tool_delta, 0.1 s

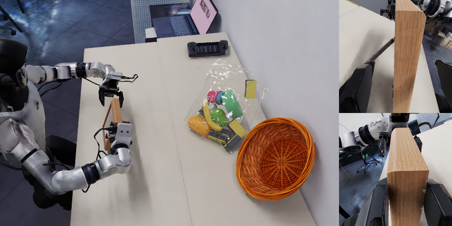R -196 819 701, -25 2 97, 90 37 22, 28. L -227 834 817, 22 11 -97, -89 -39 -24, 63. Camera 979, 0 73 68, 100 1 0

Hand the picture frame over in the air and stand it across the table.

R500500500500500500472 L499504460513502502501
